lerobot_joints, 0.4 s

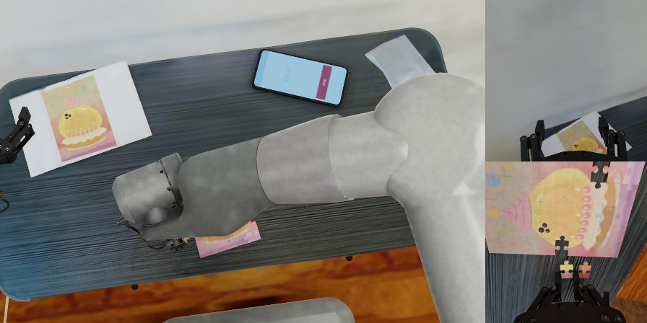R joints 95 -10 -120 -79 -114 -53 -31, 324 121 17, 0 3 -100, -96 -28 -1, 14. L joints 4 12 -30 -126 0 49 -48, 460 317 233, 93 -25 -28, -27 -96 -1, 70. Camera 144 27 964, 28 -3 -96, -12 -99 0
{"right_j1.pos": 94.7, "right_j2.pos": -9.5, "right_j3.pos": -120.2, "right_j4.pos": -78.8, "right_j5.pos": -114.2, "right_j6.pos": -52.7, "right_j7.pos": -30.8, "right_grip.pos": 19, "left_j1.pos": 4.0, "left_j2.pos": 11.6, "left_j3.pos": -29.6, "left_j4.pos": -125.6, "left_j5.pos": -0.1, "left_j6.pos": 48.6, "left_j7.pos": -48.2, "left_grip.pos": 100}

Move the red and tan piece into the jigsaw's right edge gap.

{"right_j1.pos": 95.3, "right_j2.pos": -10.8, "right_j3.pos": -121.2, "right_j4.pos": -76.9, "right_j5.pos": -121.8, "right_j6.pos": -48.5, "right_j7.pos": -38.2, "right_grip.pos": 14, "left_j1.pos": 4.0, "left_j2.pos": 11.6, "left_j3.pos": -29.6, "left_j4.pos": -125.6, "left_j5.pos": -0.1, "left_j6.pos": 48.6, "left_j7.pos": -48.2, "left_grip.pos": 100}
